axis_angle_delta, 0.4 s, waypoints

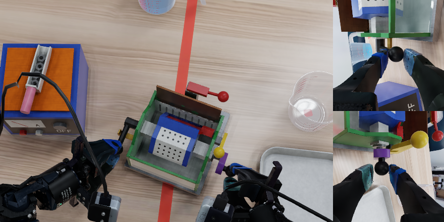R 250 -99 93, 72 42 -55, 66 -19 72, 19. L 272 93 62, 68 -59 -44, -46 13 -88, 20. Camera 57 -20 913, 33 4 -94, 13 -99 0

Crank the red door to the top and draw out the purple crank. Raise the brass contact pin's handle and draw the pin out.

right position: -1.2 0.4 -2.6; rotation: 0.30 0.89 0.34 1.7; gripper: 1.6
left position: -0.1 -0.3 -0.1; rotation: -0.21 0.98 -0.04 0.5; gripper: 1.6
